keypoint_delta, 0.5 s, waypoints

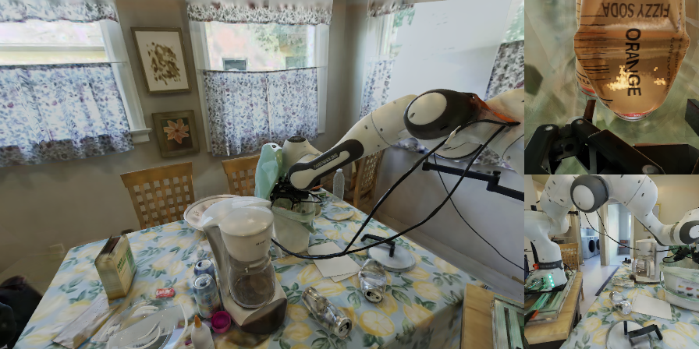R 55 512 890, -16 95 25, -98 -17 1, 84. Camera 639, -2 36 93, 100 6 0

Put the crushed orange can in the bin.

R501500500490498501509502501
